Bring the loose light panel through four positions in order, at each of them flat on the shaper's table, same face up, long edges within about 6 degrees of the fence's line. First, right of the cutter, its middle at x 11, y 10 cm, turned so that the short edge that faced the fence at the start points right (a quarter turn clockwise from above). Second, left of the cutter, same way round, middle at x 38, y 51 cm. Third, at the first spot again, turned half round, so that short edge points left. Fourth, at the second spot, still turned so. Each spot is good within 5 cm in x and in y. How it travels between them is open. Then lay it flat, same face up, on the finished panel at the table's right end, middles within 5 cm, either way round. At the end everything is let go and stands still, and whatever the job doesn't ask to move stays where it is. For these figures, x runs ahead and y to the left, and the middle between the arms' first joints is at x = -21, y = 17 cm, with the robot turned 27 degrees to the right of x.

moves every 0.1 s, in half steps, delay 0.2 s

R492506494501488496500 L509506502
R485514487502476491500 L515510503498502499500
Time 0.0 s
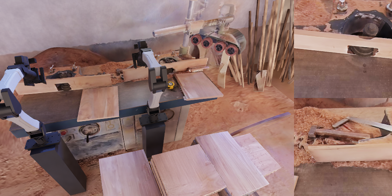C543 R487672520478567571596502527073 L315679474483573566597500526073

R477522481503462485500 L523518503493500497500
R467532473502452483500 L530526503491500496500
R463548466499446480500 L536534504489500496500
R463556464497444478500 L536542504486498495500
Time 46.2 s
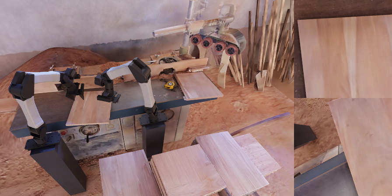C543 R438715466493599487402496522074 L371718475514594530599486497074

R499502494499498506500 L462524470488484509500
R496500493499498506500 L467524475490488509500
R495502495500498508500 L470524478492490508500
R500500500500500500500 L500500500500500500500
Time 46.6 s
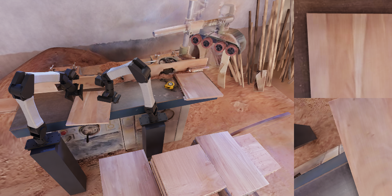C543 R438716466493599487402496522074 L369719474511595529599488503074

R500500500 L500500500
hold
L494500501
L494500501
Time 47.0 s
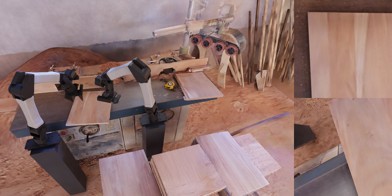C543 R438716466493599487402496522074 L369720474510595528599488504074

R500496498 L494500501
R500496500 L494500501
L496500501
hold
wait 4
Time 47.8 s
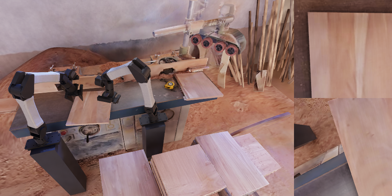C543 R438716466493599487402496522074 L369720474510595528599488504074

hold
R482506494501500504500 L479506499499498502500
R467518489 L459514499
R453528484499500506500 L438524500495496505500
R443536485500502508500 L425534497493496506500
R446534490500504510500 L438540490493500506500
R452528495501506512500 L452544487493502504500
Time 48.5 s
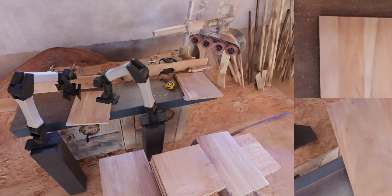C543 R435719464495599486402498520074 L363720475508595529599489507074

R461526499501506512500 L474544486493504504500
R465526500501504512500 L487546489494504501500
R471530499500504510500 L498550490494504501500
R476534495500504508500 L499556488492504500500
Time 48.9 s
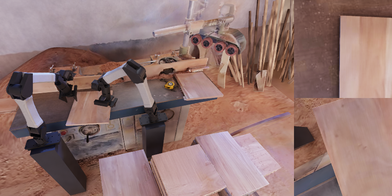C543 R431723464493599487402496520074 L357723475506596529599491508074

R482538494499504506500 L501560487492502500500
R488542493 L503566485490502500500
R493546489495502497500 L517566475484502504500
R498546484491502490500 L534564469479502507500
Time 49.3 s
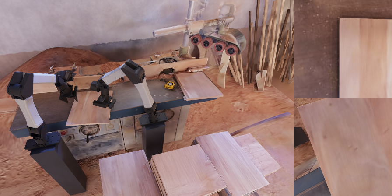C543 R428725464490599488403492521074 L357725476506595531599491507074

R486538483493502496500 L544554469482502502500
R473530482495500503500 L549546474485500497500
R458524471495502512500 L543534492492506494500
R442516462492506520500 L544530504495514489500
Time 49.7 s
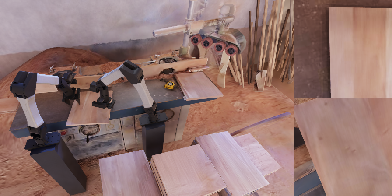C543 R427727464492599487403495522073 L361730474506596527600492505072

R422508449490510529500 L556524518503524485500
R406502440490512537500 L563522530506532482500
R415504438489520533500 L554522537509538486500
R415504436487526532500 L553518543511542485500
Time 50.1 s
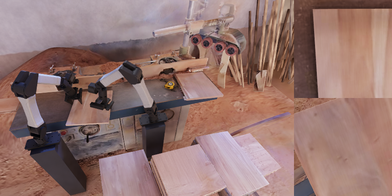C543 R424727461489599488404492525073 L365730476510595529599489500073

R410504431487530534500 L557520540510548483500
R407506429488532536500 L561524533508554484500
R401502429489536542500 L564522528508558482500
R399496429491540547500 L569524523506562482500
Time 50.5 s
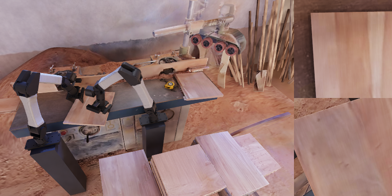C543 R421727454487599490407491537074 L367730480515594530598490484074

R392496433493544549500 L574528517504564481500
R385500441495546548500 L579532512502566481500
R381500456494550545500 L582532507501568479500
R373498466494552543500 L587534502501570479500
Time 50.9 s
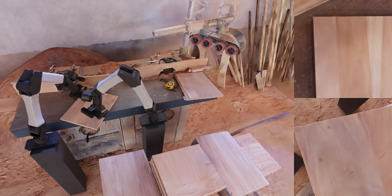C543 R416728444478597493415485551074 L370730486524592531592489461074

R368492473488552546500 L591538495499572478500
R351496471485562551500 L592540489496572476500
R354496475485556551500 L581542479491558480500
R364498491487546550500 L584550464482558477500
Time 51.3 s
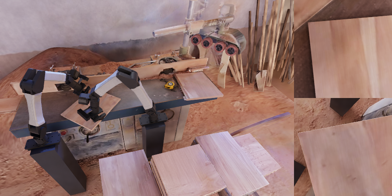C543 R412728440475597498425482564074 L376729492535589530578490439074

R359502502487554550500 L580552456478558478500
R361498520489554550500 L583554460478562476500
R369500537491552547500 L581554452476564475500
R381500555489550542500 L578556447472562476500
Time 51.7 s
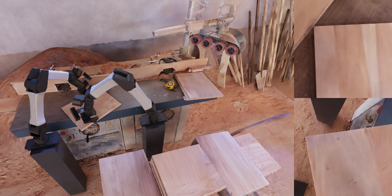C543 R401728436466594499442480579074 L383729498546585527562491422074

R382496573487558542500 L573556446472560476500
R373492581483564543500 L568554449472556478500
R395496584486558536500 L564556442470552478500
R418498581488550529500 L557560429463546482500
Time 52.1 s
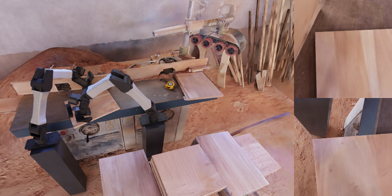C543 R390728438458591500458481589074 L391729504558580518541491409074

R428504577492546527500 L553562422459542485500
R440508576499542523500 L548564417458538487500
R446510576505540519500 L541564412459534491500
R459510571508532515500 L527538422464524494500
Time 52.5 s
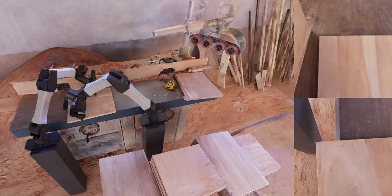C543 R380727444451587502478486597074 L397728509566575509523492403074

R471508570509526512500 L518512436470514497500
R481508568511520510500 L509486451475508500500
R485508567511518510500 L508484455477506499500
R486510571512518507500 L508466463482502500500
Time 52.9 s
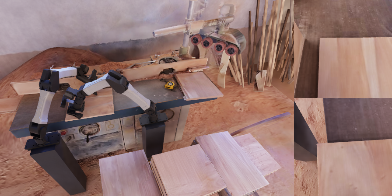C543 R376726446448585504487488598074 L399728509568573505514493401074

R488510571512516507500 L506454472488498501500
R492512563512514505500 L504434489496494501500
R492512553509512504500 L505434497500494500500
R495490532507506503500 L513444493502484501500
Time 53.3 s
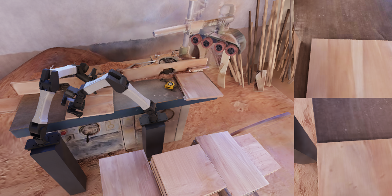C543 R376726450446584506490487599074 L399723507568573501514488402074

R499466513502500501500 L517466486501476504500
R501444498498496500500 L522486478499470506500
R500444492 L522502487499474506500
R508440473496494499500 L523512494501470506500
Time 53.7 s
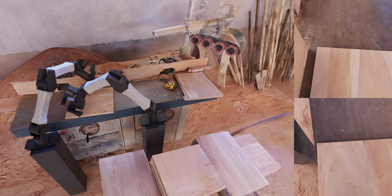C543 R375725450446584506491487599074 L400714506568573507520491403074

R518436455496492499500 L520516497501466506500
R525426441494492499500 L517514494501462506500
R519426440494492501500 L518508498503468505500
R521424431493490506500 L521504501505466505500
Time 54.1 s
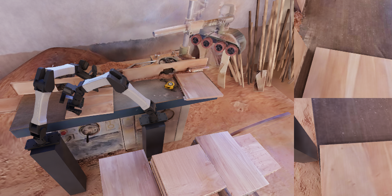C543 R376721449449586505489487599074 L403715504565575515532491406074

R527426430492490508500 L522506499507462504500
R540434427491490506500 L521512493505458505500
R555450419490486502500 L524512490503456505500
R566468415489484498500 L525510494505456505500
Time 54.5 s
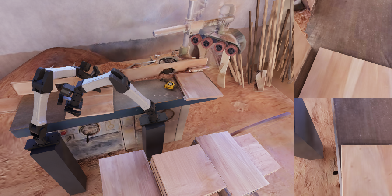C543 R378714440448586502483488598074 L407716503560576526546494411074

R567484418489484496500 L522510497505456505500
R566486421489484496500 L518510496505454505500
R557484429487486499500 L516512496505456505500
R548482435488488503500 L511512495505460503500
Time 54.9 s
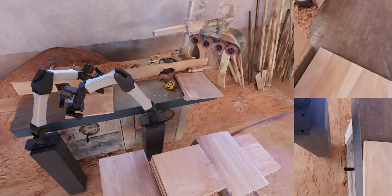C543 R386710428450586496475490596074 L411717501552577537560498420074

R538480444488490503500 L507512496503466503500
R525484457491494504500 L504512499502472501500
R518486463491494506500 L502512500502476501500
R519488467491496506500 L504516499500480502500
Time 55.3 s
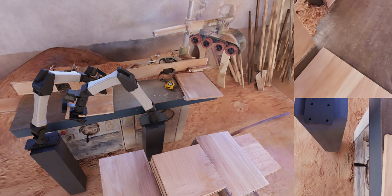C543 R393710419452587491468492594074 L414718500544577547572501431074

R517488467491496506500 L503520495501482504500
R509484467490496509500 L504524493499486504500
R507482468490496509500 L505528495499486504500
R507484470490496509500 L505530495497488503500
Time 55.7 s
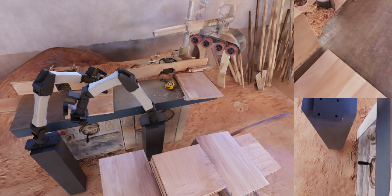C543 R396711416455588489465493594074 L415717501540575552577502437074

R507484470490496509500 L503532495497488503500
R506486472490496511500 L503536497497488505500
R503484477490498511500 L503536497497492505500
R500482482492500510500 L503536495495494505500
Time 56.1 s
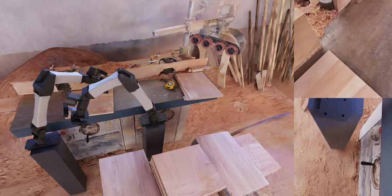C543 R397712414455589488464494593074 L416717501538575554580503440074

R496482484492500510500 L501538496495496503500
R494484485492500510500 L501538496495496503500
R500500500500500500500 L500500500500500500500
hold
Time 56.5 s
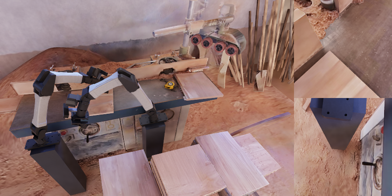C543 R397713413455588487463495593074 L416717501537574555581503441074

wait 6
R517488477496496501500 L505500495500490502500
R535478457494490501500 L512500489502480501500
R544474442492488502500 L516502488503474503500
R560464432490486502500 L521502485503468503500
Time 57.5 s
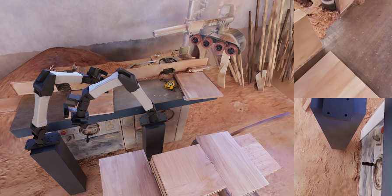C543 R397713412455588487462495593074 L416717501536574556582504443074

R566458431488486503500 L518504488503462503500
R561462438488488501500 L511506493503460503500
R560466441488488501500 L510514489501454506500
R560474443487488499500 L507526484498448511500
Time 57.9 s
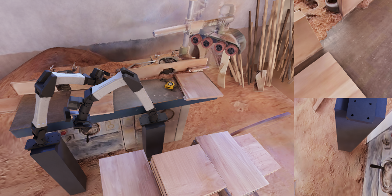C543 R404708402455587482455496589074 L421715499529572563588506453074

R551484463489492496500 L507536478497444513500
R536490479491496498500 L506542472495442514500
R523494493493500497500 L499542469495440515500
R522496499 L495540470495438515500
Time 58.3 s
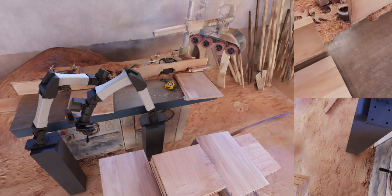C543 R410704394455586476449498586074 L426712498515569571596507473074

R520496499 L495546470497438515500
R518498500 L495552468498440517500
R514496499 L491572471496454517500
R508496498 L486588477496466517500
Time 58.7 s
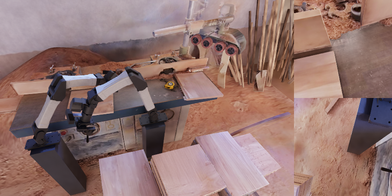C543 R411704394456586475450499586074 L431712495496568573600508499074

R503498497 L475590481494478518500
R503500497 L475580489495486515500
L480564494496492511500
L485556495497494507500
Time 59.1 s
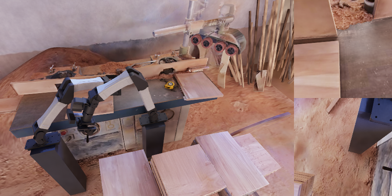C543 R412704394456586474450500586074 L432721493482568572598512514074

L483562496497496507500
R500500498 L482570494497496507500
R498500499 L482570494497496507500
L485566497497496505500
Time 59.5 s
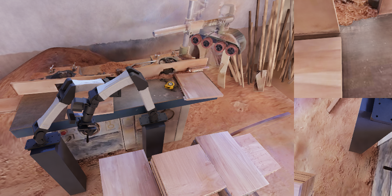C543 R412704394457586474450501586074 L431724493480567571598513515074

R496500499 L472558496493498506500
R496502499 L459556491487498507500
R496502499 L436556480478498509500
R493502497 L411556472468498512500
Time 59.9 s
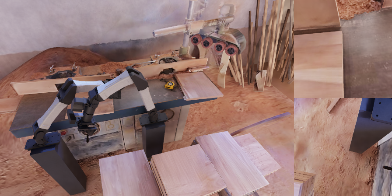C543 R413704394457586474450501586074 L430728492480567571598513515074

R493500497 L383558466461496519500
R491500496 L359562461458494530500
R491502496 L360564463459494534500
R491504496 L353564459456494533500
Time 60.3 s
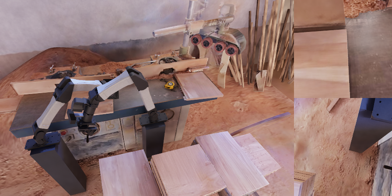C543 R413705394457587474450501586074 L426728491482570569598510515072

R488506495 L345572461455494535500
R486508495 L359570459458494532500
R486510495 L359568461458494530500
R486512495 L361568451455496529500
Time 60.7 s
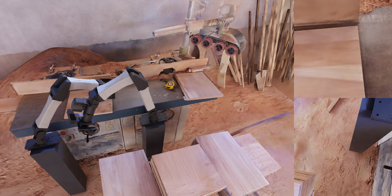C543 R413705394457587474450501586074 L418728491480573565598512516072

R486514495 L377568447457496529500
R486516495 L364568446455496527500
R486520495 L381570448459498526500
R488522495 L363572440455496525500
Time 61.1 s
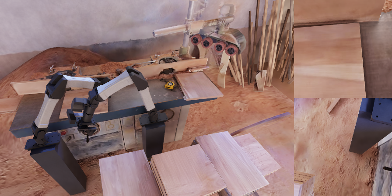C543 R412704393456586474450501586074 L410729491479576561598513517073

R486524495 L360574445455496527500
R486528495 L371572442457496527500
R486530495 L372576444455496527500
R486532495 L368576447455494529500
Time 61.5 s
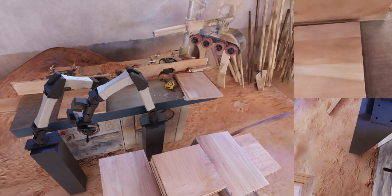C543 R412704393455585473450501587074 L407729490480578560598513516073

R486534495 L370584446454496529500
R486538495 L380582446457496529500
R486540493 L391580446460496530500
R488542495 L377574430455496529500
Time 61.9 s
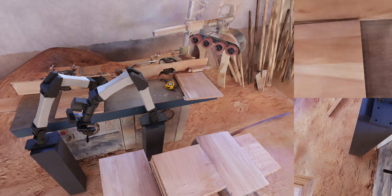C543 R411704393454585473450501587074 L402729491481580557598512516073

R488544495503500495500 L383574429455496529500
R488544493503500495500 L389572430457496529500
R488544495503500495500 L369572424451496528500
R488546495503500493500 L377568422453496528500
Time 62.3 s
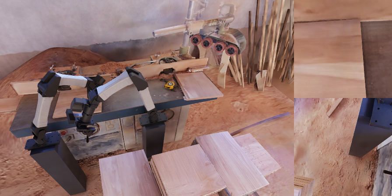C543 R410705393454584473450501587074 L398729491482581556598511516073

R488546493503500493500 L381568423454496529500
R488546493503500493500 L397568428458496530500
R488540495503500495500 L389566423455496529500
R490536494 L391564423455496529500
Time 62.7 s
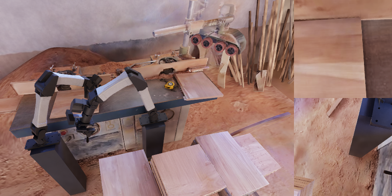C543 R410706392454585473450501587074 L394729490482583553598511516074

R490532494 L395564422457496529500
R493532496 L374562417453496528500
R493532496 L382562417455496527500
R495530497 L389562419455496529500
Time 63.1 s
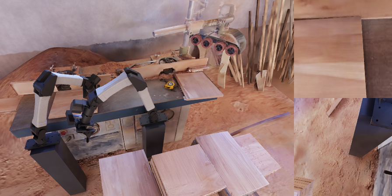C543 R409707392454585473450501587074 L391729490482584551598511516074

R498518499 L374564419453496528500
R498504499 L389560419455498525500
R498496499 L393560420457498527500
R498494500 L386560418455498527500
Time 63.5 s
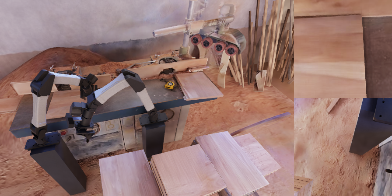C543 R409711392457586474450501587074 L386729488482586548598511517073

R500494502 L370554409454498523500
R500494502 L375554412454498523500
R500494502 L388558416456496525500
R501492504 L384554416456498525500
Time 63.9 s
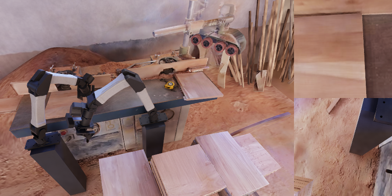C543 R409711392456586473450501586074 L379729487483587545598511516073

R501492504 L383556413456500521500
R501492504 L388556416456500521500
R503490503 L371558415456498521500
R503490503 L392558419458498520500
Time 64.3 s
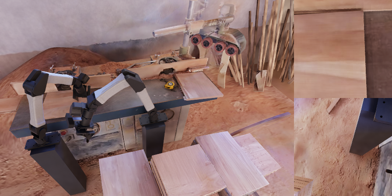C543 R409711392456586473450501586074 L372729485482589542598512517074

R503490503 L394558416458498522500
R503488503 L372556411455498519500
R503488503 L385552414458498522500
R503488503 L387548414456498523500
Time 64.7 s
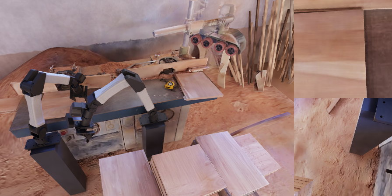C543 R409711392456586473450501586074 L367729485483590540598511516073

R505488503 L378546410456498521500
R505488503 L393548414458498522500
R505488503 L387548414459498520500
R505490503 L375550416459500516500
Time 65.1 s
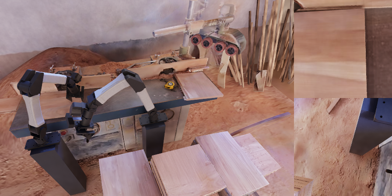C543 R409711392456586473450501586074 L360729483482591537598512516073

R503496503 L374554417459498518500
L386554416461498517500
L390558419462498521500
R500500502 L380560419461498517500
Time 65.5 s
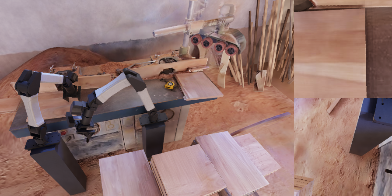C543 R410709392456586473450501586074 L355729483483592535598512516074

R500498502 L369556424463496517500
L382556425463498517500
R500496502 L368554426463496519500
R500494502 L378554428465498518500
